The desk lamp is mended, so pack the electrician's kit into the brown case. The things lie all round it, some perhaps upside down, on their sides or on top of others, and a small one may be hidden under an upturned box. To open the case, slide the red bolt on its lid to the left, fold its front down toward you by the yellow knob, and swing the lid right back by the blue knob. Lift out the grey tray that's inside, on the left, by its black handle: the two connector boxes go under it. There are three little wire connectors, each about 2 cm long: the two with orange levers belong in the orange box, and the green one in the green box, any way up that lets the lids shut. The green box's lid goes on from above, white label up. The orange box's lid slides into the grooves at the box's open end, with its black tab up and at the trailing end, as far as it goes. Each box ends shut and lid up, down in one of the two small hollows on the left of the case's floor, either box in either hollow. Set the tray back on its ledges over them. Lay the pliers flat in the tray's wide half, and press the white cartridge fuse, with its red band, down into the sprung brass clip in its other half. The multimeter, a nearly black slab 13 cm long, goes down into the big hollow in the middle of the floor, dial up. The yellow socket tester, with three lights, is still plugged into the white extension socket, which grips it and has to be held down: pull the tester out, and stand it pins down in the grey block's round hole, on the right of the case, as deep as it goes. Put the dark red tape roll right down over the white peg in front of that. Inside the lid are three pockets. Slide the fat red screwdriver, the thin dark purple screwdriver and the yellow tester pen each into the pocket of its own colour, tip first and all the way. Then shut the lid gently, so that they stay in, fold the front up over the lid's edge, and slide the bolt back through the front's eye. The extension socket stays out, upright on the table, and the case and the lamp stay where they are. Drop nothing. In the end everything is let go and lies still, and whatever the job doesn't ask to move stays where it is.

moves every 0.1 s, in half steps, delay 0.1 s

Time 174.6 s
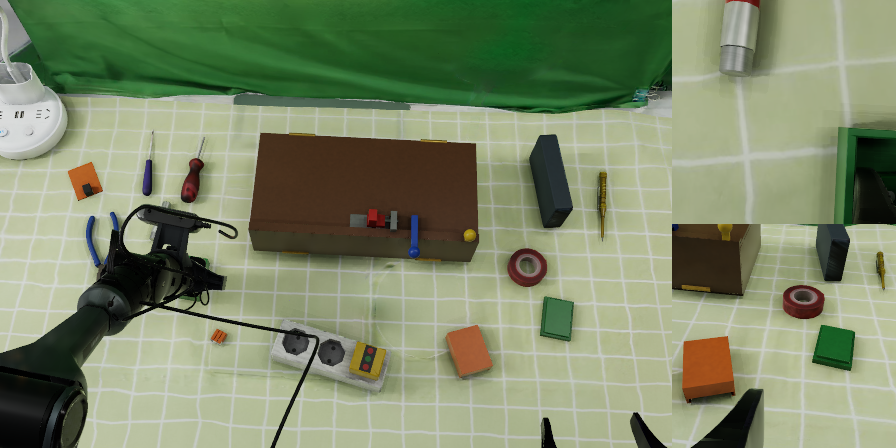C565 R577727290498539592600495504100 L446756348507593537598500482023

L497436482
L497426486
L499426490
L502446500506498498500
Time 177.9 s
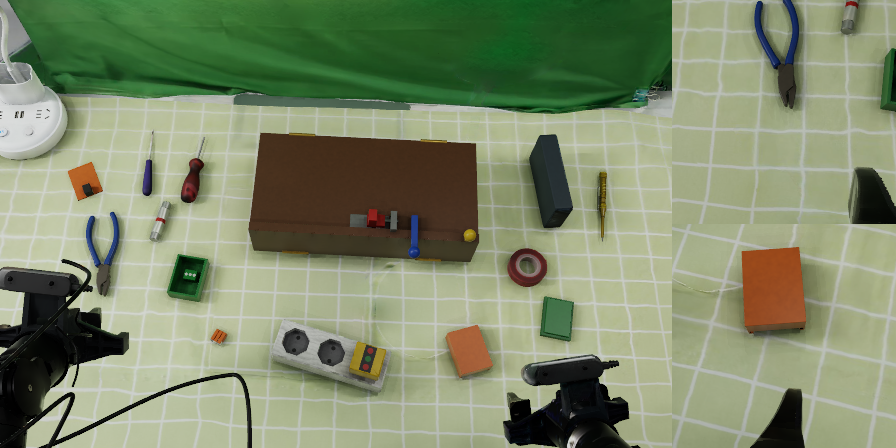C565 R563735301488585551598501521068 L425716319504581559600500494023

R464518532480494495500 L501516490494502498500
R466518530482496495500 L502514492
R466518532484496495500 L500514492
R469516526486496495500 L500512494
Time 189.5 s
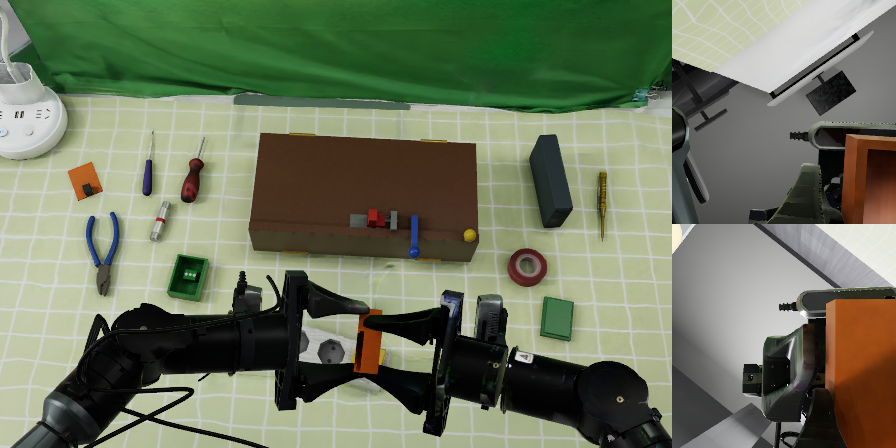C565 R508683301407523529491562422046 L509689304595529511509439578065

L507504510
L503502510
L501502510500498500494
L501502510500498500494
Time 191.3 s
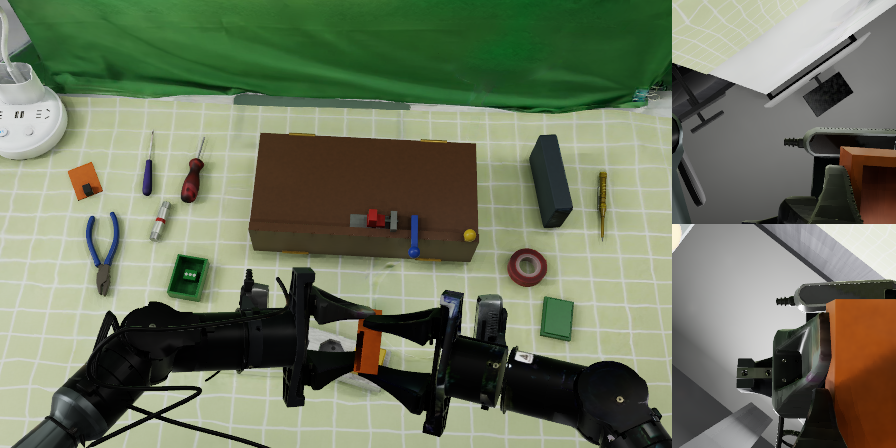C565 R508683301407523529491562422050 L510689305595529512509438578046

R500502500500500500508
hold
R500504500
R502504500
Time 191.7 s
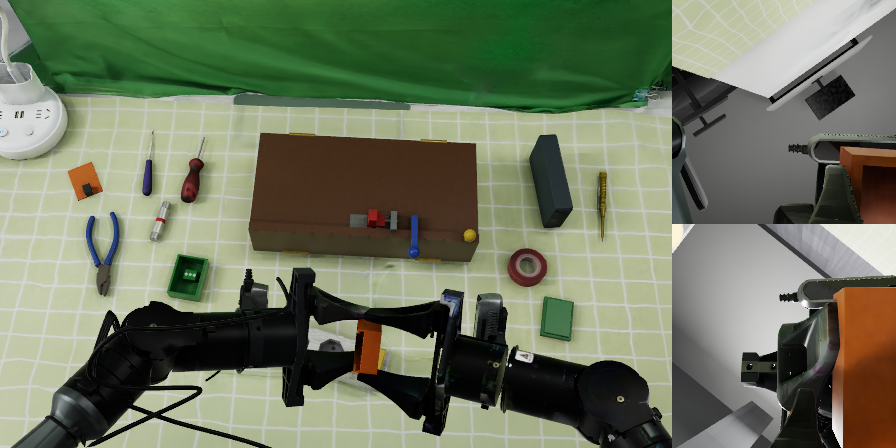C565 R507682301407523529491563423058 L510690305595530512509438578046

R516502495
R528500492
R531498488
R525504489
R522506491
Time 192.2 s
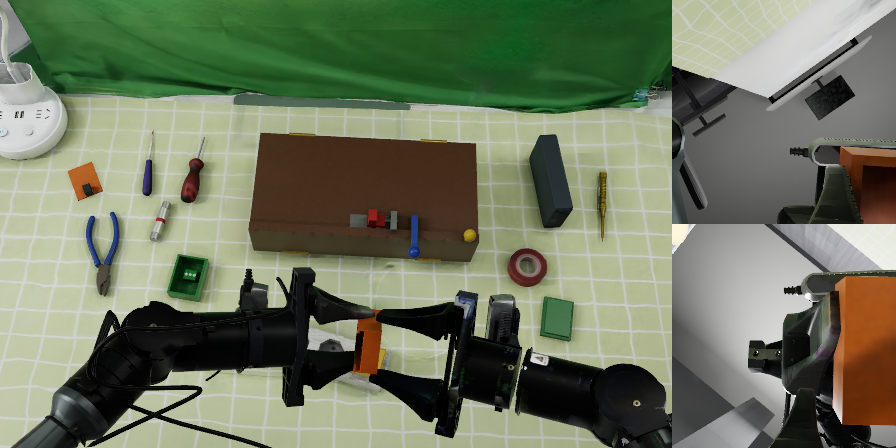C565 R511680300407521529490563423058 L510690305595530512509438578046

R520508493
R520506493496500496500
R520506491496500496500
R520506491
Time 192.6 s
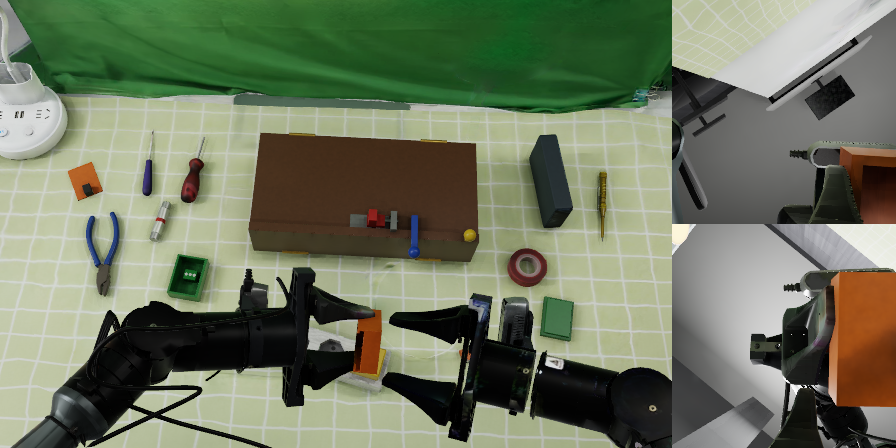C565 R514680299407522529491563423058 L510690305595530512509438578046

R520506493
R514508495
R508510496
R504510498
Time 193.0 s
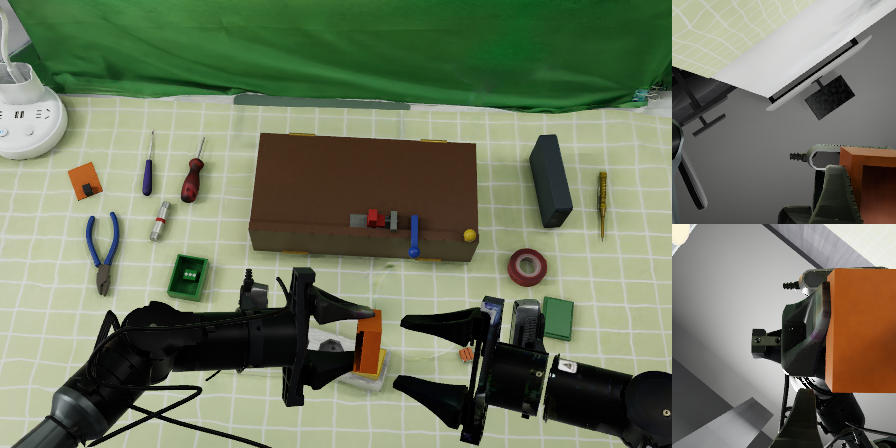C565 R516679298407522529491563423058 L510690305595530512509438578046

R504510498
R504510498
R504510498
R502508500
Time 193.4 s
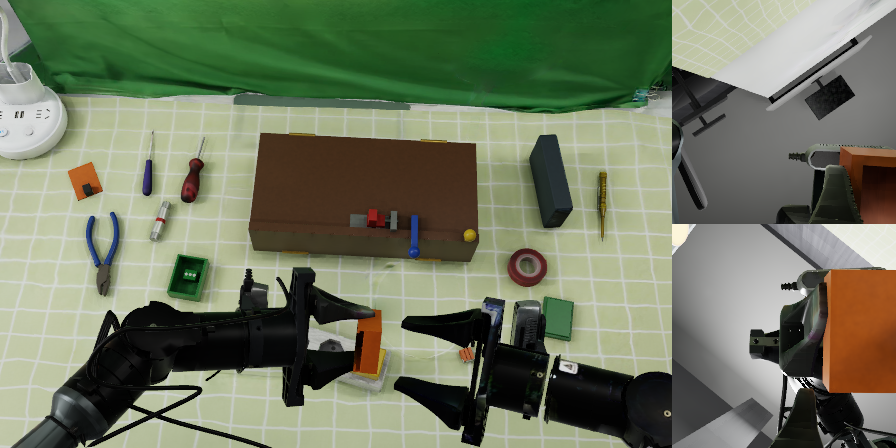C565 R517680298407522529491563423058 L510690305595530512509438578046

R502504500
R500502500
hold
hold
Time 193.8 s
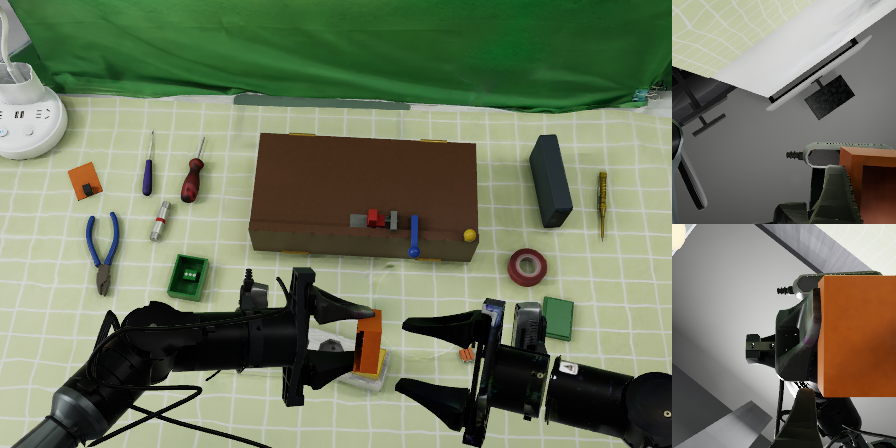C565 R517680298407523529491562422058 L510690305595529512509438578046

R512508501510502491500 L480516507505504510500
R526516505519506483500 L461532512511508519500
R536520506527508476500 L443548515516512529500
R543522510531510472500 L435560514518516535500
R535518510525508479500 L448550507516516529500
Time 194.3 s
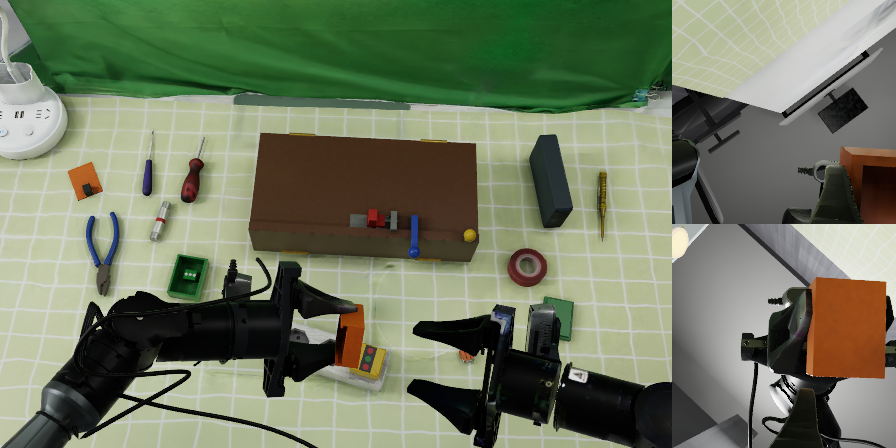C565 R521683298410528533495569428058 L504693308592537512516436575046

R535518512527510476500 L446552507516516531500
R539520512529510474500 L441556511518518535500
R535516512525510479500 L450548509516514529500
R537518514525508477500 L446552509516516531500
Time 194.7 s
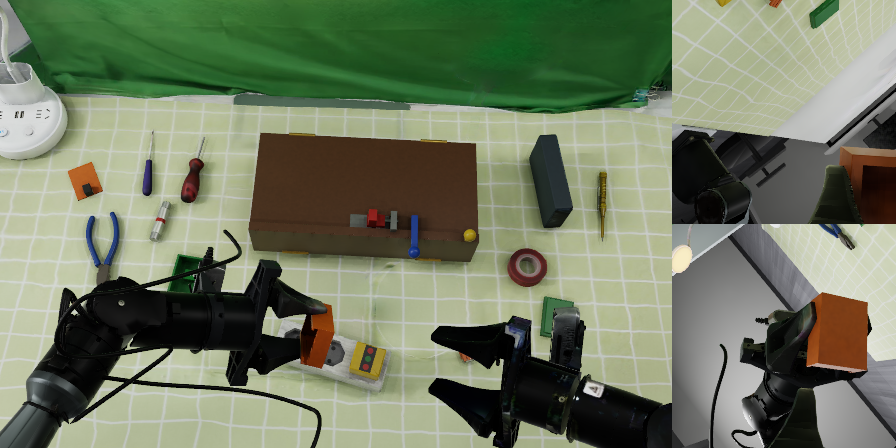C565 R526686298415534540502579438058 L495700310586550510532433567046

R541518514527508472500 L439556513516516533500
R535514512523508477500 L449548511514514529500
R537516512523508473500 L445552511516516531500
R543520514524508471500 L439556513516518533500
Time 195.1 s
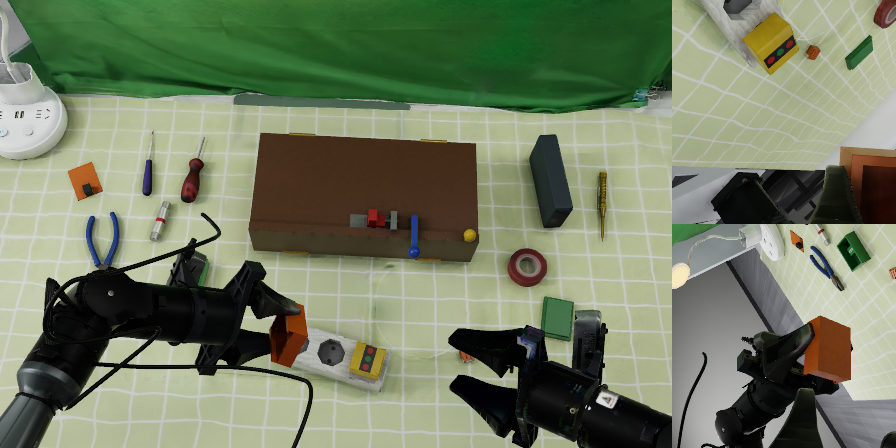C565 R532689299422540548512585448058 L486708313577563509547434558046

R537516514521508475500 L447548511514514527500
R539518514521508473500 L443550511514516531500
R543518514522508469500 L437554512516516533500
R539514512521506473500 L444548509512514529500
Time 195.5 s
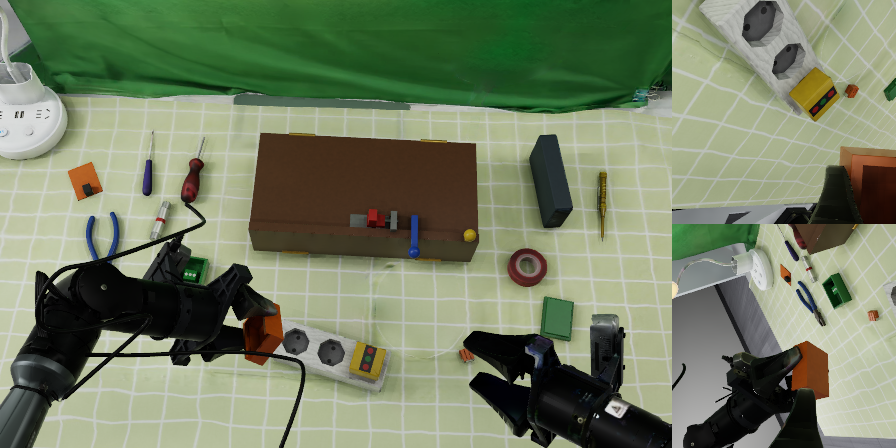C565 R537692300429545553522587456058 L478714316569572510559437550046

R543516514520506471500 L441552511514514531500
R547518513520504467500 L435558516516516535500
R539514512518504471500 L443550513512514529500
R541516512518504469500 L439556513514514531500
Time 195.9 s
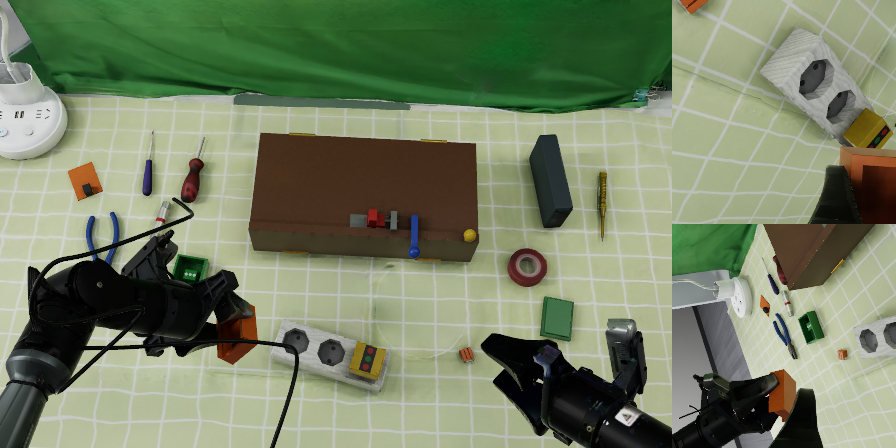C565 R543695301437551559535586463058 L469719318558581511572443540046

R547518513518504465500 L433562514514514533500
R541514514516504469500 L441554511512512529500
R545516514516502467500 L437556514514512531500
R551518513516502463500 L431560514516514535500
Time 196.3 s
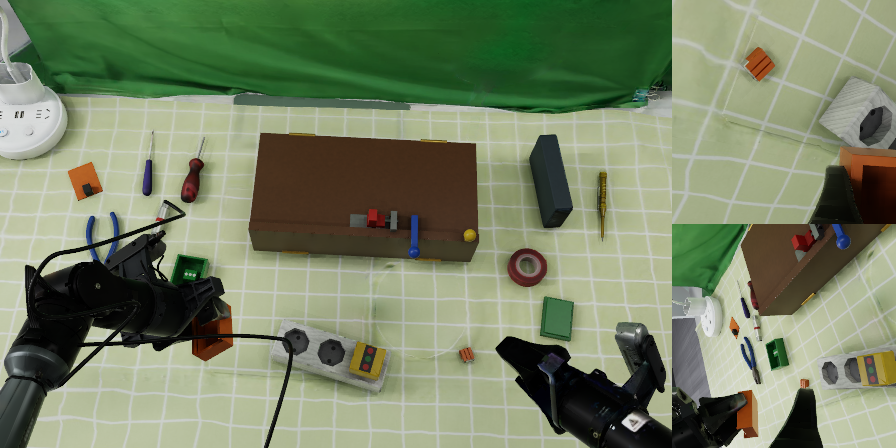C565 R549699301446556563549582469058 L461726321546587515582451531046

R543514512512502469500 L441552511512512531500
R545514512512502465500 L437554514514512533500
R551516513512500461500 L431558516514514535500
R545514514510500467500 L439550511512512529500
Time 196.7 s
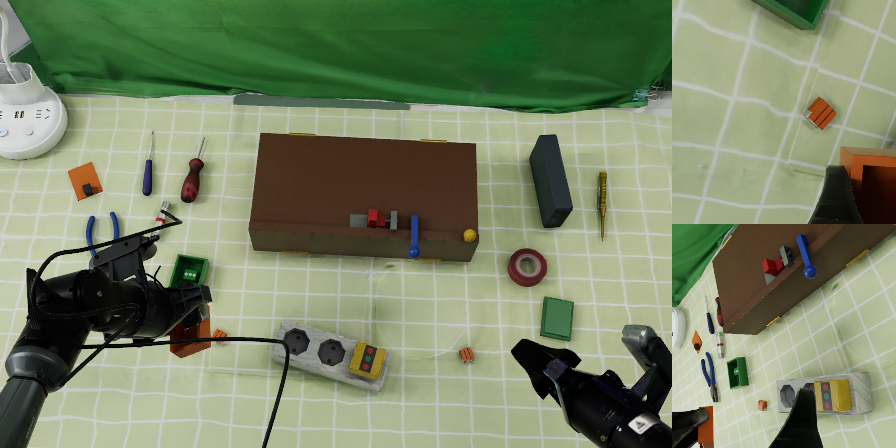C565 R557702302458562566564572474058 L451734324532592521591464521046

R547514511510498465500 L437552512514514531500
R551516513510498461500 L431556514516516535500
R545514512508498467500 L441550511514514529500
R549514513506498466500 L437550514514514531500
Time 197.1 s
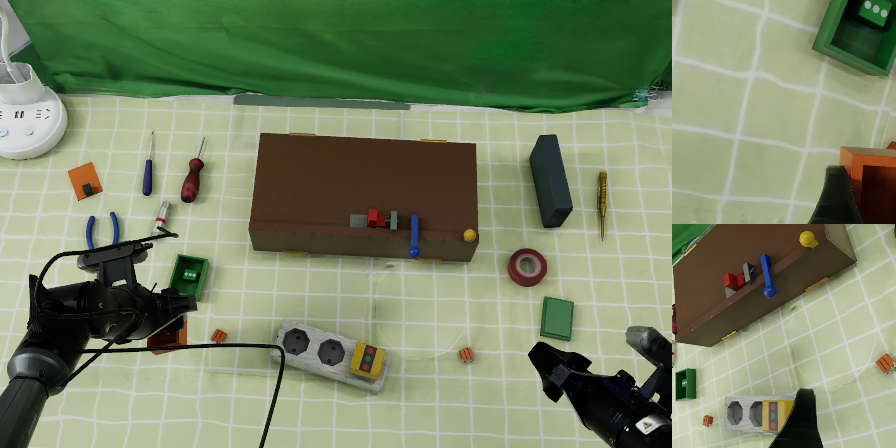C565 R563705303468567567577560477058 L441741326519594527597477513046

R553516513504496462500 L431554516516516535500
R545514512504496468500 L443546511512514529500
R551518513502494464500 L446542509512514529500
R557522515500492460500 L446542509512514527500
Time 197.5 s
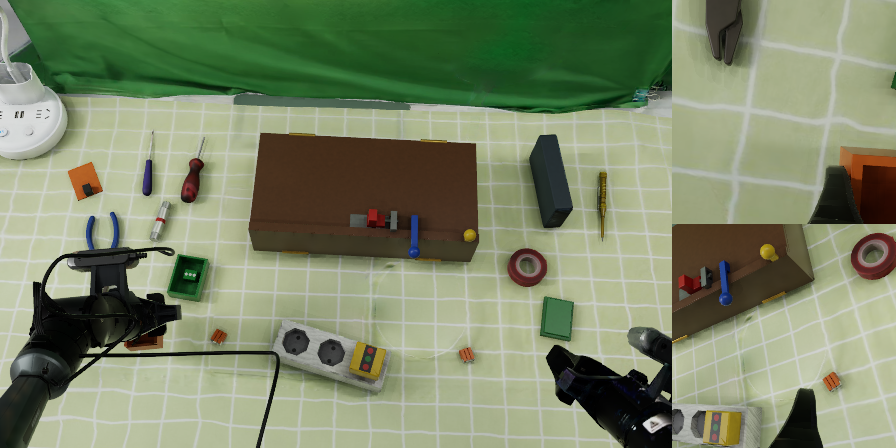C565 R569708303476570567585548480058 L434746329508594533599489507046

R565528516495490454500 L460532506507510522500
R567528516493488452500 L476520501503506514500
R549518513496490466500 L490512497500504506500
R545512514498490470500 L494510494
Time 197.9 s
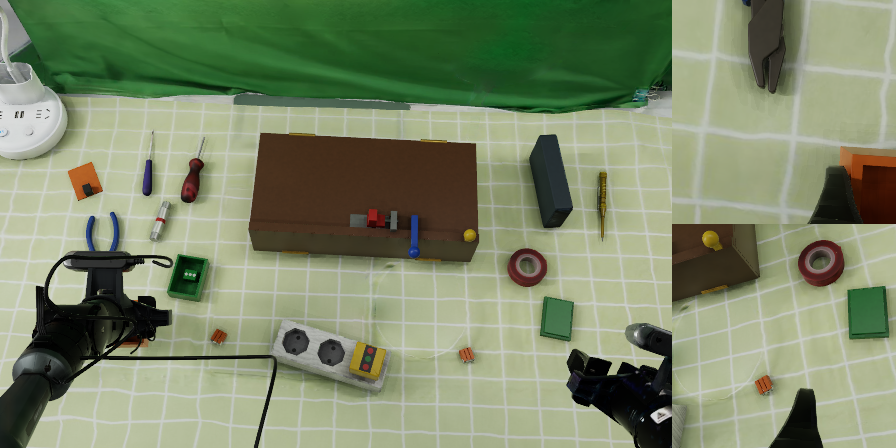C565 R578713304489577563595527484058 L429749331501593537600498502046

R541508516498492472500 L496510494
R541510516496492472500 L496512492
R535506514499492476500 L496510494
R529502514499492480500 L498506496
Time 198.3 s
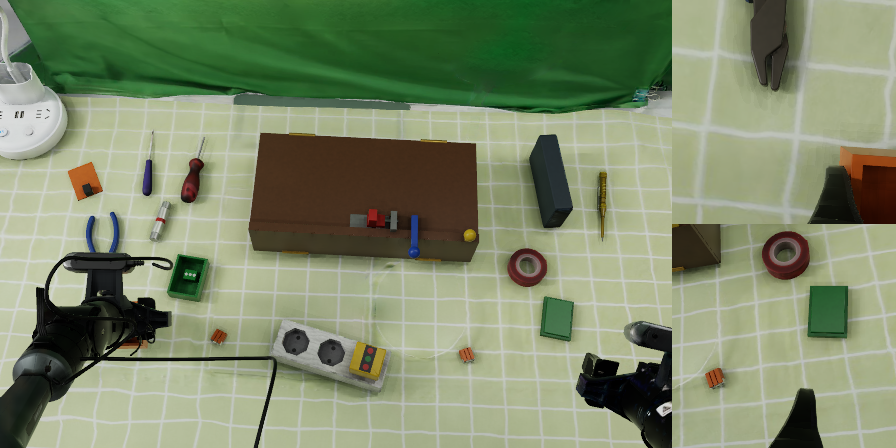C565 R584716304497581559599512488058 L428751330501593537600498502046

R527498517501494484500
R527498517501494484500
R527498517501494484500
R525498517501494484500
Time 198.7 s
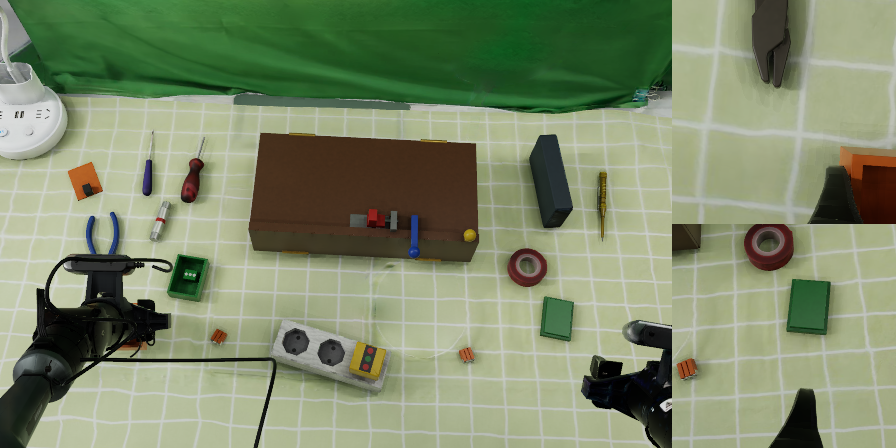C565 R586718304500582557599506492058 L428751330501593537600499501046

R523496515501496486500
R517492515503498490500
R513490515504498494500
R509490516504500496500
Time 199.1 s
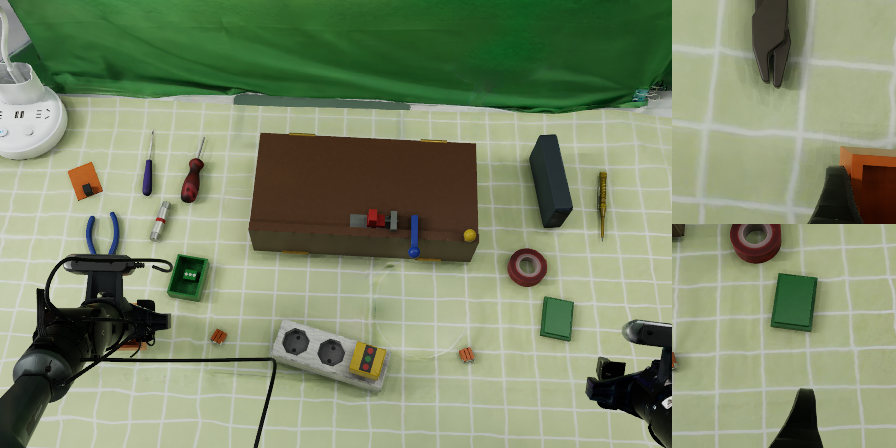C565 R588719304502583555600502493058 L428751330501593537600499501046

R509490514506500496500
R507490514506500496500
R505492512
R502494508
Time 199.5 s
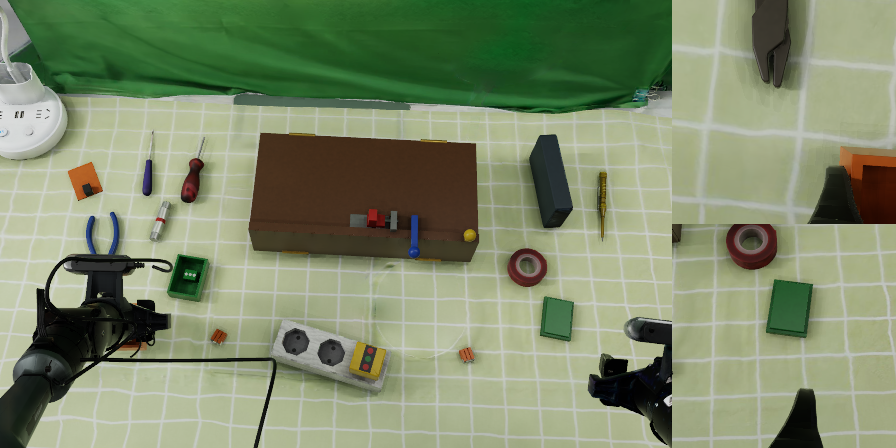C565 R589718305503582556600501493058 L428751330501593537600499501046

R502496504
hold
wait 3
L500510500508500502500
L498520500518500501500
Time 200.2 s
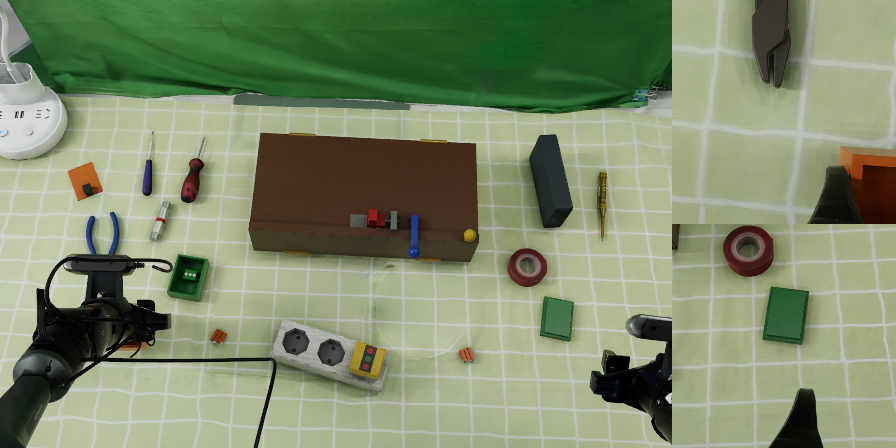C565 R589717306504582557600500493058 L428751330500593537600499501046

L498524502518498501500
L500522504516498499500
L500518506510498497500
L500518506506498498500
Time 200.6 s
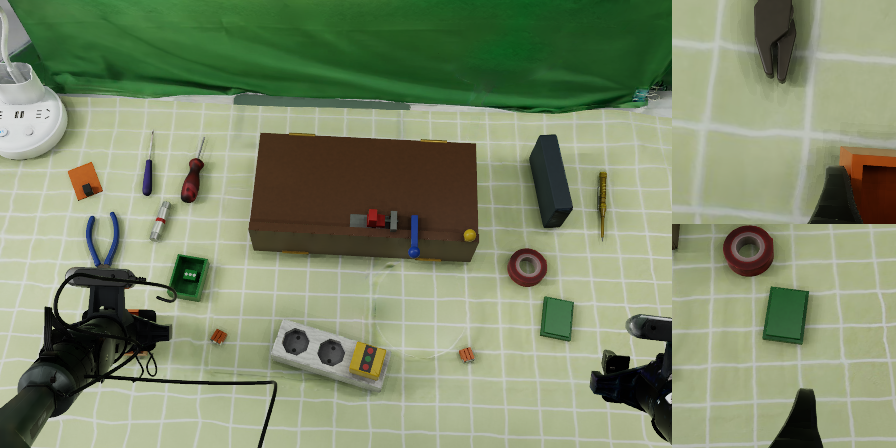C565 R589717306504582557600500493058 L427756329500589545600500500046

L502512504
L500508502
L500508498
L500508496
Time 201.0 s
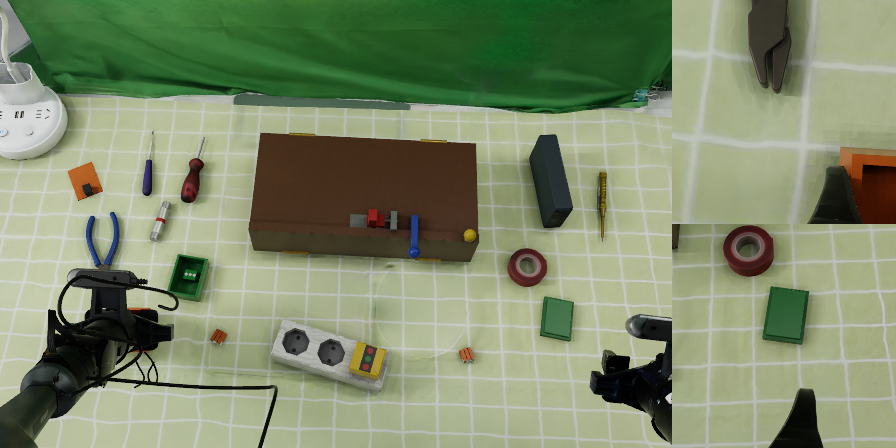C565 R589717306504582557600500493058 L428756330500588547600500500046

L500508496498498498514
L500508496496498498512
L500504496498498500506
hold
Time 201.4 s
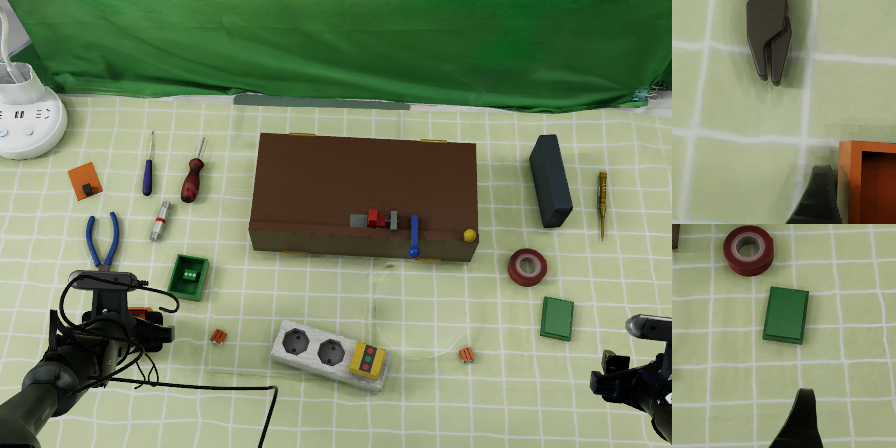C565 R589717306504582557600500493058 L428757330500589546600500500056

hold
hold
L500486496
L502474492
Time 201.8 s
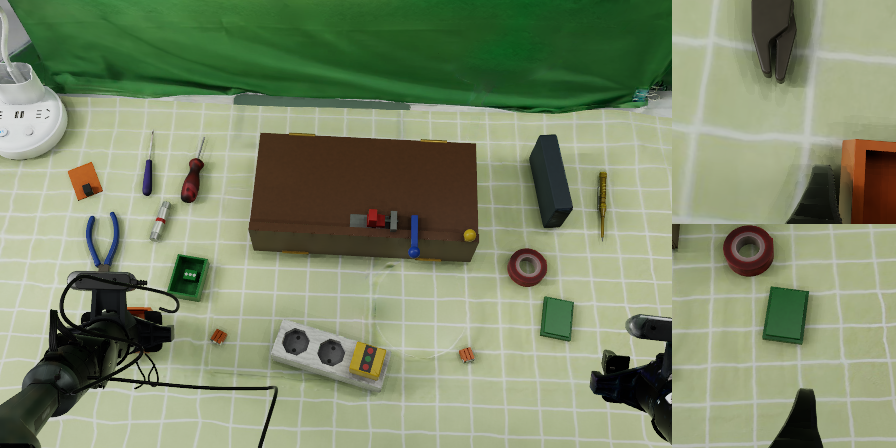C565 R589717306504582557600500493058 L427757330500589546600500502056

L501454484
L501440480
L503438480
L503438486
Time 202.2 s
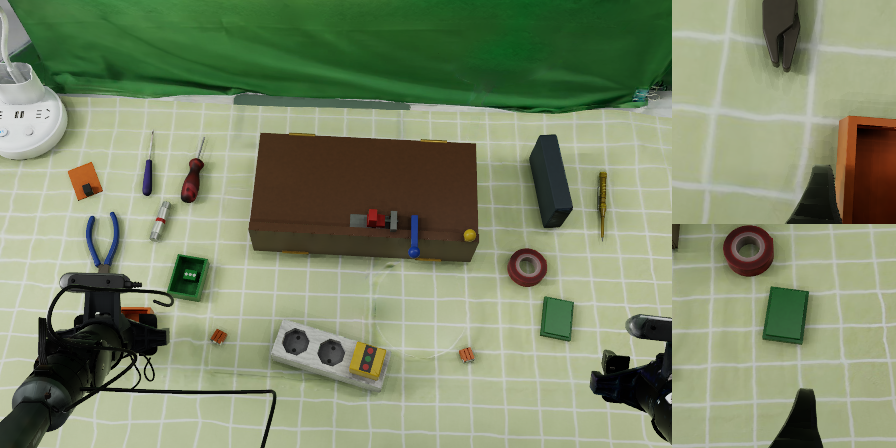C565 R589717306504582557600500493058 L427751327499589546600500502056

L504456494
L504474500
L504486504
L502488506
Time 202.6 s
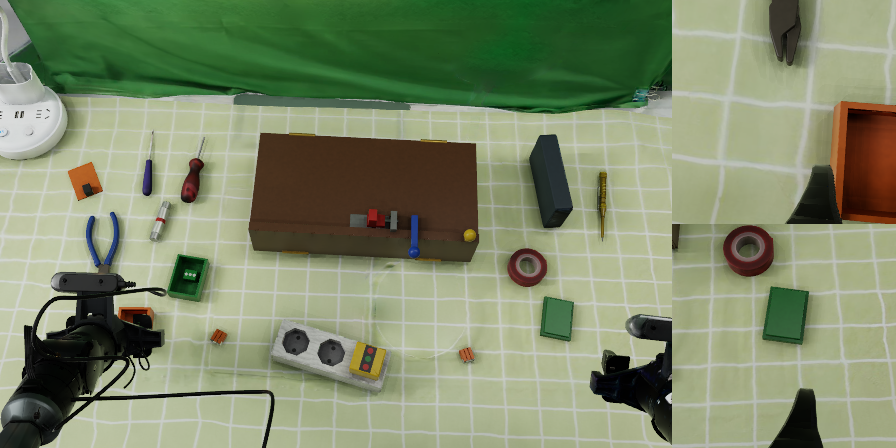C565 R589717306504582557600500493058 L427746325499589545600500502056

L502488508
L504488508
L502490506
L502494504
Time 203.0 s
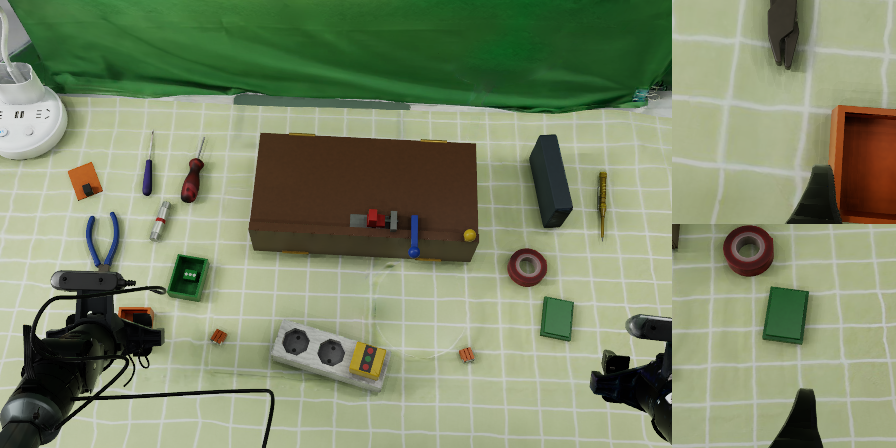C565 R589717306504582557600500493058 L427745325499589546600500501056

hold
hold
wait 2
L520500497494510500494
L542500496490520503494
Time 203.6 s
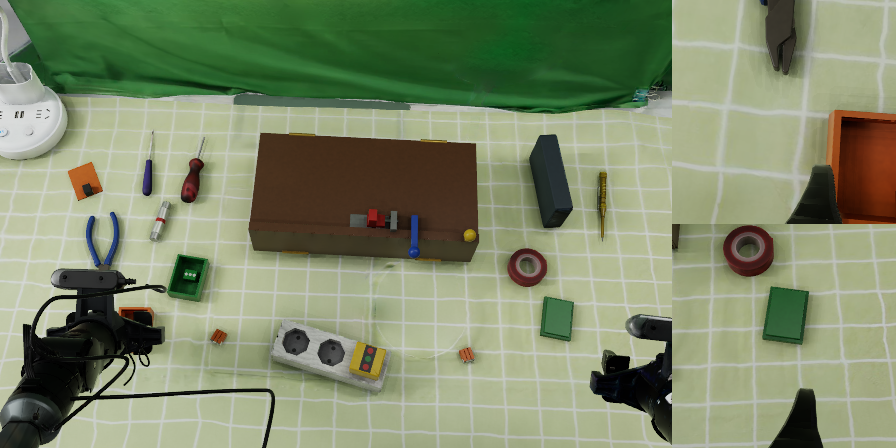C565 R589717306504582557600500493058 L428744326500589546600500500054

L562500493486530503488
L572504490484534503488
L573506488480536505491
L571508488480536505500
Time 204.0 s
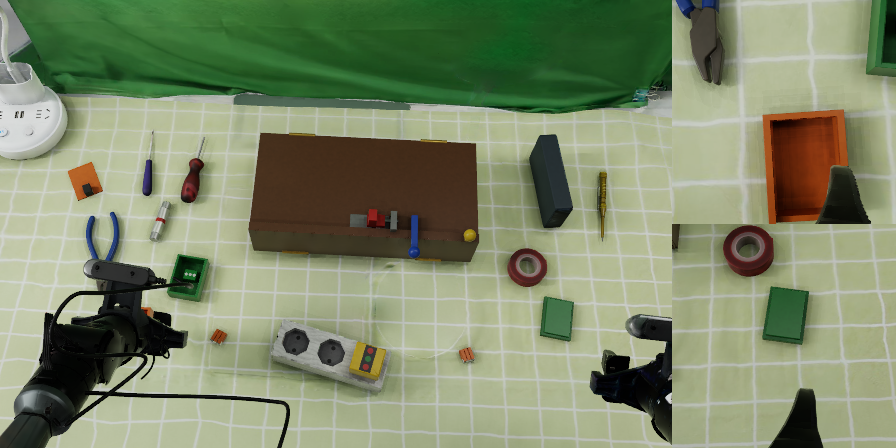C565 R589717306504582557600500493058 L438743325506591540599501484041

L550508491484524503500
L542508492486522503500
L540508492488520503500
L538508492488520505500
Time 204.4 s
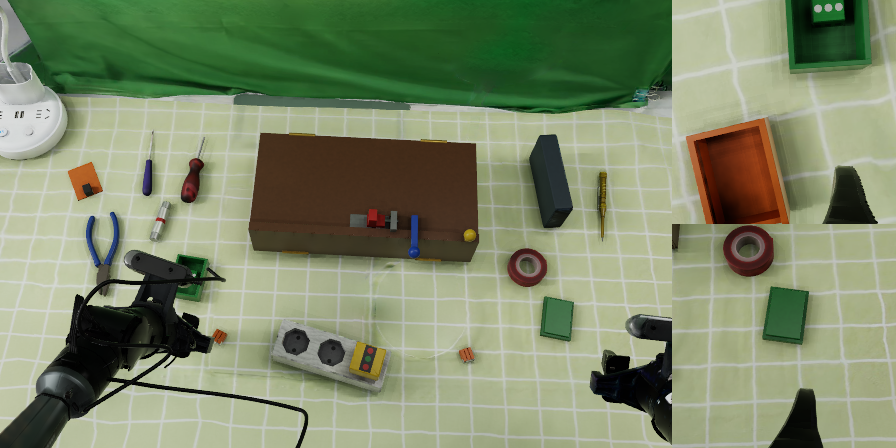C565 R589717306504582557600500493058 L448743324510594531595500468038

L534508492490516503500
L526508495490514503500
L522508495492512502500
L518508495492510502500
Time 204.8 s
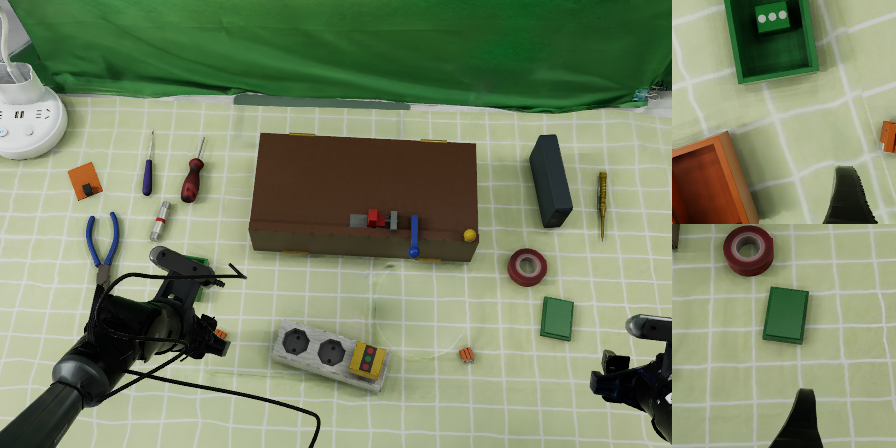C565 R589717306504582557600500493058 L453743324512596527592500461038

L518508493494510502500
L518506495494510502500
L516506495494508502500
L510508495494506502500
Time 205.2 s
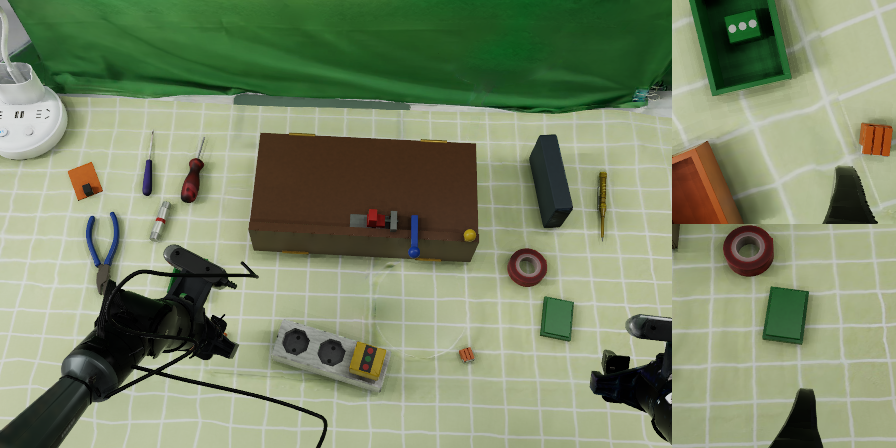C565 R589717306504582557600500493058 L456743323512596525589500455038

L504508496494502502500
L500508496
L500508498
L500508498
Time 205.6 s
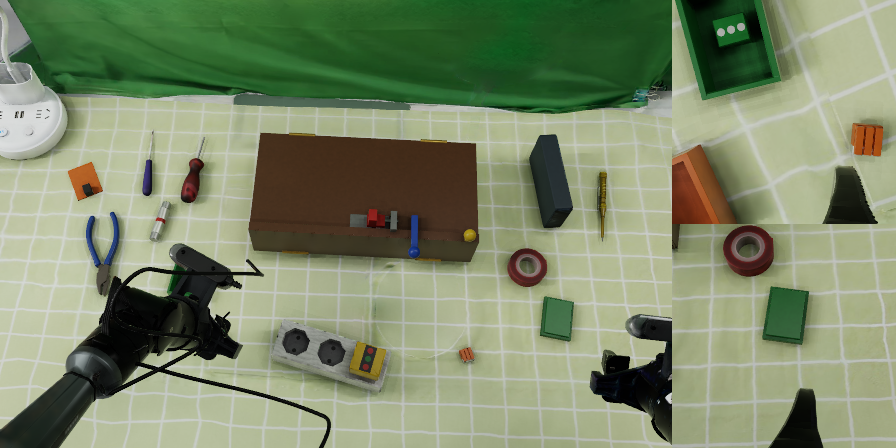C565 R589717306504582557600500493058 L457743323512596523589500454038

L500508498
L500506498
L500504498
hold
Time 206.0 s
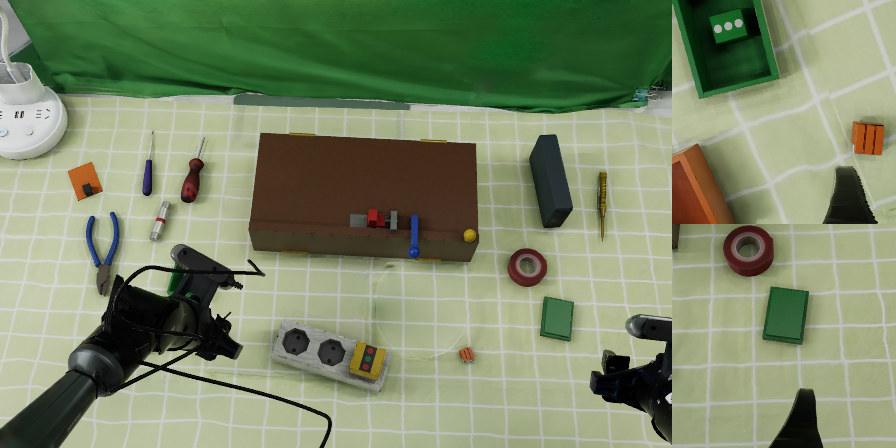C565 R589717306504582557600500493058 L457743323512597522589500454038

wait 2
L500518504
L502536506
L505548510
L505554510
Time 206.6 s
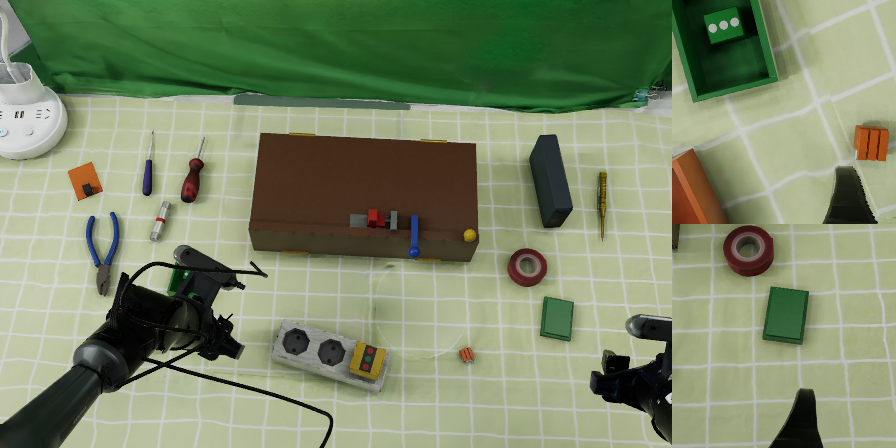C565 R589717306504582557600500493058 L457747323511597521589500454038

L504550508
L504544508
L504540506
L502538506
